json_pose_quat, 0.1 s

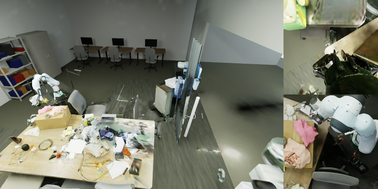R 383 140 167, -28 -13 -95, -10 99 -11, 28. Camera 523 3082 1971, -60 -56 -57, -68 73 0
{"arm": {"position": [0.383, 0.140, 0.167], "rotation": [0.145, 0.041, -0.987, 0.062], "gripper": 0.028}}

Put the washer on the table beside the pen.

{"done": true}
